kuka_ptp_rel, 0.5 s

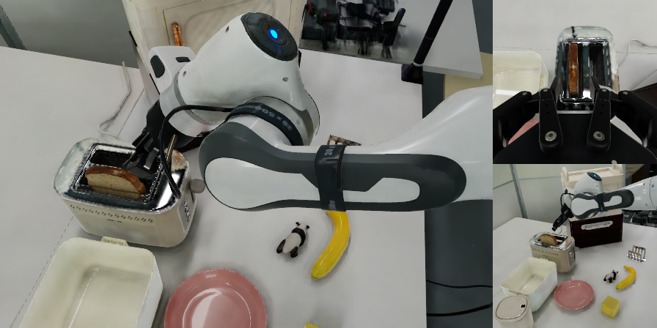R joints 2 19 -6 -89 17 147 -21, 810 -36 287, 63 9 -77, 13 -99 -1, 46. Camera 512 283 820, 18 -55 -82, -95 -30 0

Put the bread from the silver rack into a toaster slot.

END
